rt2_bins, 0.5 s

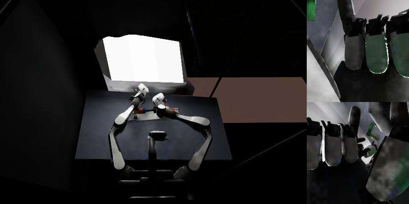R 519 -52 127, 0 4 -100, -99 -11 -1, 56, tips 28 115 72, 31 33 77, 19 75 5, 35 73 -7, 50 72 -24. L 660 141 70, 1 -3 -100, 98 -21 1, 43, tips 38 -113 67, 38 -44 70, 19 -76 8, 34 -74 -5, 46 -74 -24. Camera -182 24 1294, 54 -1 -84, 0 -100 1

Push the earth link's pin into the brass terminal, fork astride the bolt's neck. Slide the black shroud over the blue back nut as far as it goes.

0 129 125 114 128 128 128 89 128 128 128 128 128 128 128 128 128 128 128 128 128 128 128 128 130 115 128 128 128 143 128 128 128 128 128 128 128 128 128 128 128 128 128 128 128
